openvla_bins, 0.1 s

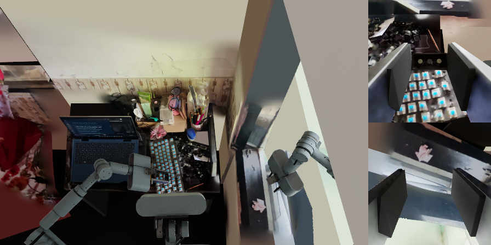R 367 250 1174, 0 48 88, -36 -82 45, 46. L -85 250 1314, 81 26 52, 3 88 -48, 35. Camera 1397, 0 -48 -88

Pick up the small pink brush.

124 127 132 128 128 129 130 128 128 128 128 128 128 82
